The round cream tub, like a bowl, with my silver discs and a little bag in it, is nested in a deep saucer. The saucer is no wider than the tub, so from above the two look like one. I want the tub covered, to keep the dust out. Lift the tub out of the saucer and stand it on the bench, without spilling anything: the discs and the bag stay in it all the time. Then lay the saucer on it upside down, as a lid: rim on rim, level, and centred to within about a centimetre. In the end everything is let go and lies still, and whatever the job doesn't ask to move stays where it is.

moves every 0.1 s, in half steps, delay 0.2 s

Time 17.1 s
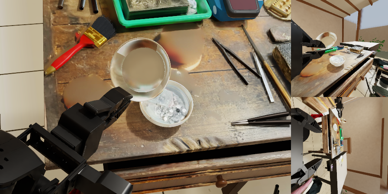C555 R628620254486527595599501514094e598659161 L512639346559519579489598485006e402595287

L520492480482506455495
L505508494442496431495
L493494511435490421495
L499494506435492419495
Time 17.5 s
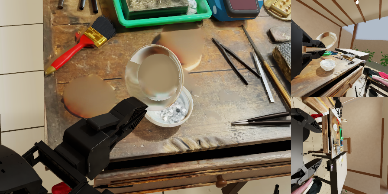C555 R628620254486527595599501514094e598659161 L516637341565508576520594473006e399603285

L495500508433490421495
L495502506433490421495
L495502506433490421495
L497506506431492421495
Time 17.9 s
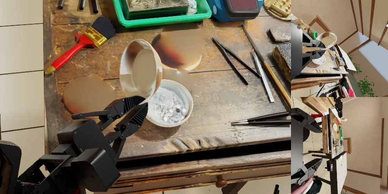C555 R628620254486527595599501514094e598659161 L517635341565507576566544439006e394612281

L496506504433492423495
L498508502433492423495
L500508500433492421495
L502506498433492421495
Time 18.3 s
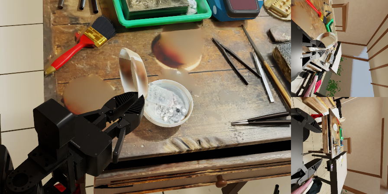C555 R628620254486527595599501514094e598659161 L516635342565507576574468441006e395620280

L503506494433494421495
L503502494433494421495
L502500496433494421495
L503494494435494419495
